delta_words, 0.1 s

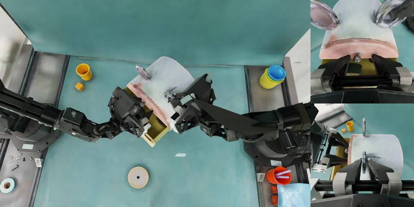R 54 600 249, -58 55 60, 72 0 70, 9. L -39 678 258, 61 54 59, 69 0 -72, 52. Camera 873, 0 93 37, 100 0 0

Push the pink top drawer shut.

R down 7 tipright 1 close 9 L right 2 up 14 away 10 tipaway 1 ccw 1 tipright 2 open 1
